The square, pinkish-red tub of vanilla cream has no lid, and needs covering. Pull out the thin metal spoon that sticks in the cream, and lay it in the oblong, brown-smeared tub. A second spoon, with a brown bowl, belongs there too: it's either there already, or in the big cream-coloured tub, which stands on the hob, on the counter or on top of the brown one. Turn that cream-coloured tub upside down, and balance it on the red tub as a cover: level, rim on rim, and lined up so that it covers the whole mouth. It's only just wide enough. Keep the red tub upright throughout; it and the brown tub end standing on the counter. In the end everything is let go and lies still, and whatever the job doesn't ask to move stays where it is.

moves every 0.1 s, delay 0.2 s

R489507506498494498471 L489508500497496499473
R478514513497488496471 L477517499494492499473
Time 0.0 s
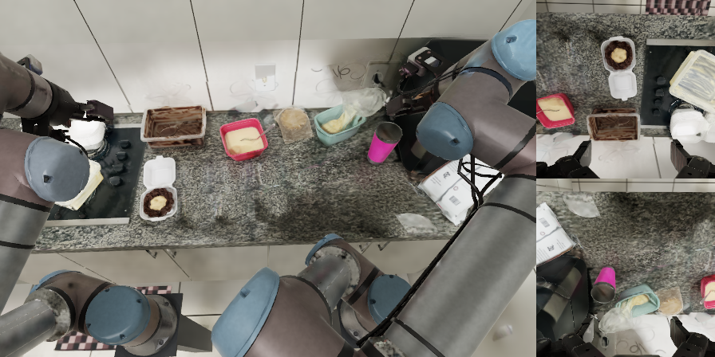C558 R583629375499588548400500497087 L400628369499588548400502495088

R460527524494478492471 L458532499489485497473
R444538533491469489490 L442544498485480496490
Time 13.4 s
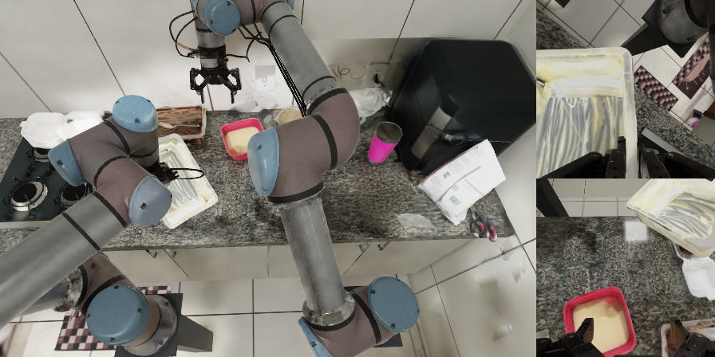C558 R464669423500595468400502506087 L418679351473596501425480437013

R547457466488558473500 L559507556525527506490
R547457466488557472500 L570509559528530506490
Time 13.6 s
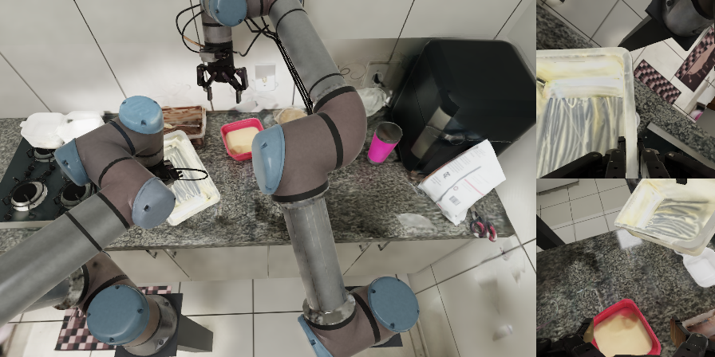C558 R470664419501593463405513529087 L420678355472596506422481440013

R547457466488556470500 L581508555531532505490
R547457466488556469500 L588506550533532504490
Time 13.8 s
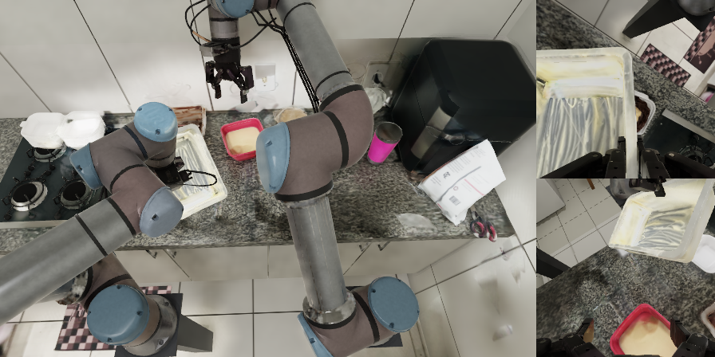C558 R474660416502591459414522545087 L424679360470594515418483445013

R546459467489553469500 L594502540534532503490
R544460468489551469500 L598498532535531501490
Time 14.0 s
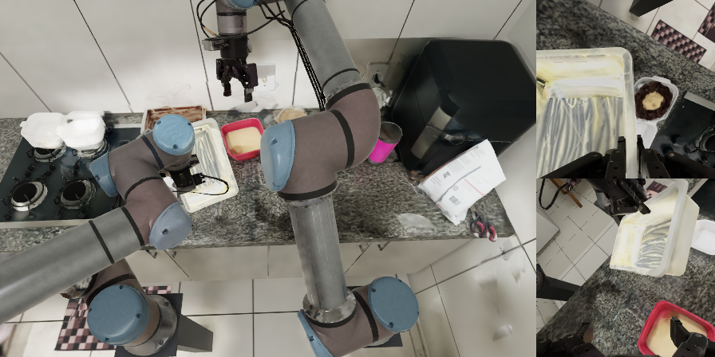C558 R481654411502588453435537566087 L435681369471589534411488457013

R538466473491542474500 L596494520534529500490
R531472478492535478500 L593491511533527498490
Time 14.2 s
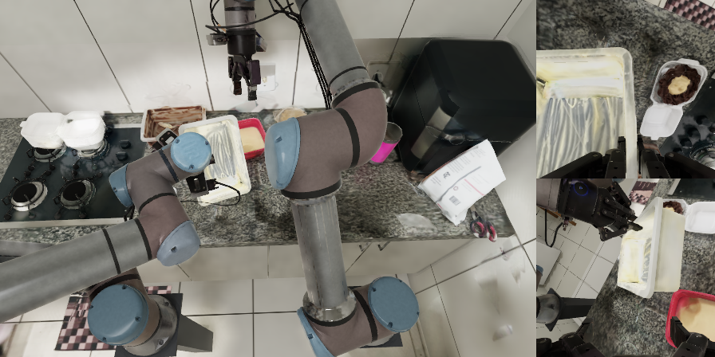C558 R486649407503585448457548576087 L446681375475583550406491468013

R521480485495523485500 L578490503528522497490
R513487490497515490500 L564490498523518497490
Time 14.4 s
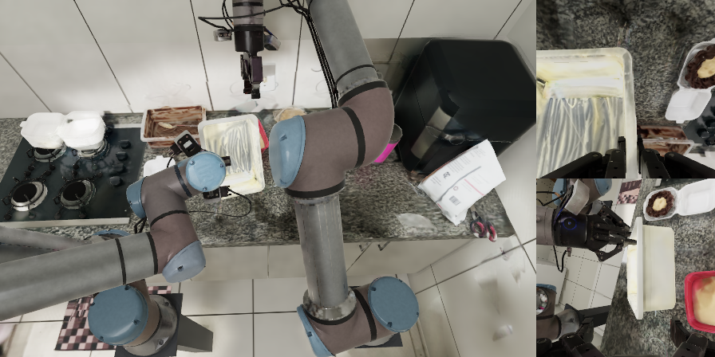C558 R491645404502583444478555581087 L458681378482575564402495479013

R508492495499508495500 L543492497516512497490
R504495497500504497500 L527495497510507498490
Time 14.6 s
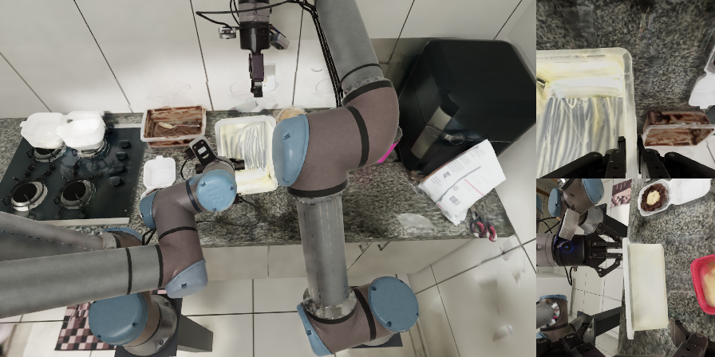C558 R494643402502581442491558581087 L468680379490566574401497489013

R503497499 L514497498505504499490
R502498499 L507499499502502499490
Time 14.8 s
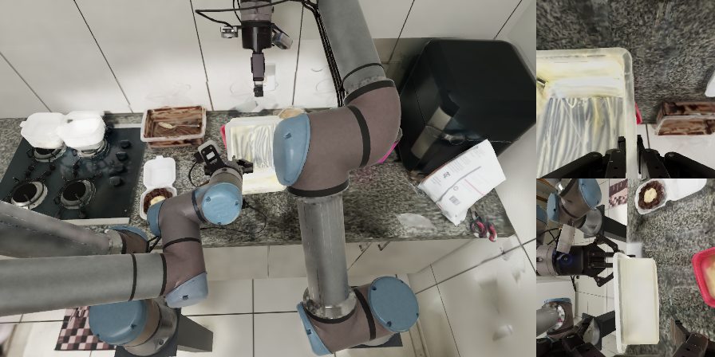C558 R495642401502581441496559581087 L474679379495560580400499495013

L503499500
hold
